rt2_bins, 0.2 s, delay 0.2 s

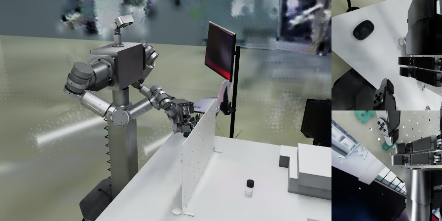R 498 -10 325, 97 20 13, 21 -97 -10, 11, tips -110 -57 137, -102 -71 133, -76 -84 132, -51 -80 43, -35 -101 42. L 258 317 172, -1 -22 -98, 100 -2 -1, 42, tips -108 56 142, -117 98 141, -94 115 142, -46 83 42, -29 104 40. Camera 898 -1679 1015, -32 88 -34, 94 34 0

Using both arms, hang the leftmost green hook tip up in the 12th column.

0 129 128 127 128 128 128 239 128 128 128 128 128 128 128 128 128 128 128 128 128 128 128 128 128 128 128 128 128 194 128 128 128 128 128 128 128 128 128 128 128 128 128 128 128
